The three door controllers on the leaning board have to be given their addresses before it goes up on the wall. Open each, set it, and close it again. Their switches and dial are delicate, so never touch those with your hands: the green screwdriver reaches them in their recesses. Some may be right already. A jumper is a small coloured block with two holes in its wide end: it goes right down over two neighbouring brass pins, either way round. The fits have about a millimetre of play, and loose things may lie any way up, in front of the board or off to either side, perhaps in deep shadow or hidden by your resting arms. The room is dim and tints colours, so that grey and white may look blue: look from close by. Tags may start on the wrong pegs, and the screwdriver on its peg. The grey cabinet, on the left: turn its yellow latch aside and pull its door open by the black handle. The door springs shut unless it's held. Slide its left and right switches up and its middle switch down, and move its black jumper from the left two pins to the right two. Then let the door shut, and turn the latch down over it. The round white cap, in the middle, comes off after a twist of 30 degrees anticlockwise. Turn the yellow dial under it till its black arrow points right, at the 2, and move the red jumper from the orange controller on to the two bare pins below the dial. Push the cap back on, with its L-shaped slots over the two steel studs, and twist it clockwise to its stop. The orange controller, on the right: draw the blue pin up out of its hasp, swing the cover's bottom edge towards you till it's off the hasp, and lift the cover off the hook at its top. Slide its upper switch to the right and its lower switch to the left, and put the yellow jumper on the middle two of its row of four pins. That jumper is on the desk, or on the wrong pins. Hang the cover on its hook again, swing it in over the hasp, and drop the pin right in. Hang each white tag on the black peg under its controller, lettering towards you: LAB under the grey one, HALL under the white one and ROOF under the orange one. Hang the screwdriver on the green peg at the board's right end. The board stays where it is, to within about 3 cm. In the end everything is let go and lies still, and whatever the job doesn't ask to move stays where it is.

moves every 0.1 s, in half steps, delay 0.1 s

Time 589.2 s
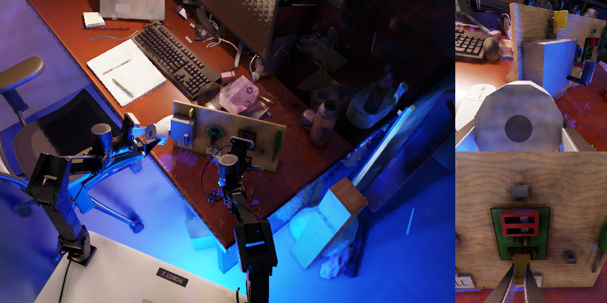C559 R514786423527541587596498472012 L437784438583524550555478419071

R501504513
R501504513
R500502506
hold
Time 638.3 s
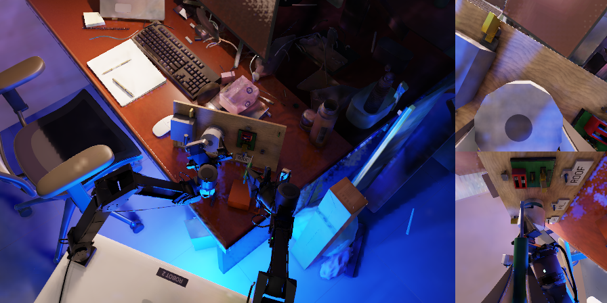C559 R515767392447522582490594468015 L486778429506508600589455498071

L500504506499500503490
L500504506
hold
hold
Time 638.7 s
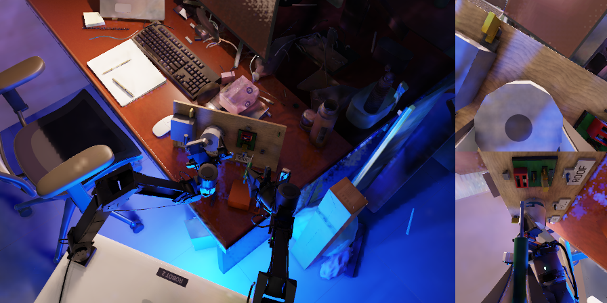C559 R515766392447521582490594469015 L486779429505508600590456499071

hold
hold
L502502506
L503504512
L503506514
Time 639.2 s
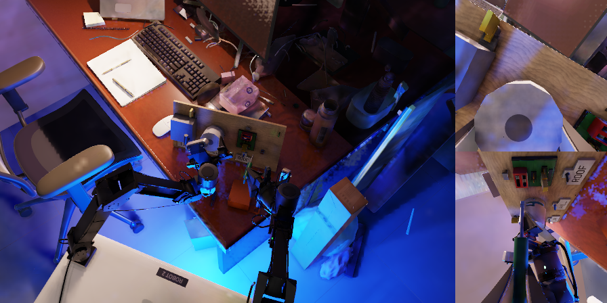C559 R515766392447521582490594469015 L486779430505508600590456499071

L503506514
L503504507
L502504504
L502504499
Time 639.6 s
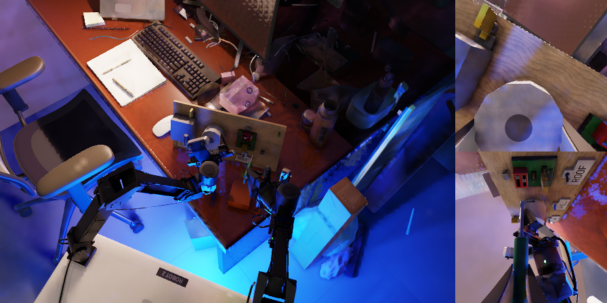C559 R515766392447521582490594469015 L487780432506508600590456499071

L500506500
L500506500506500498490
L500508500510500498490
L499506503514500497490
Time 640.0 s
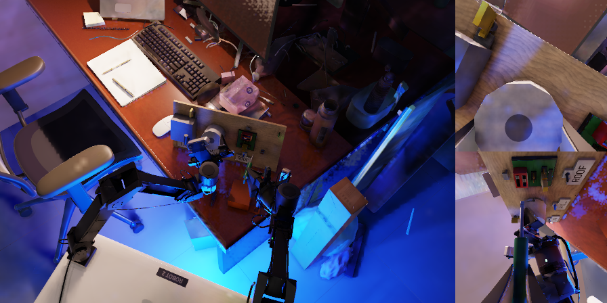C559 R515766392447521582490594469015 L487780432505505600589455497071

L499506503514500497490
L500506504512500497490
L500504506508500499490
L501504508
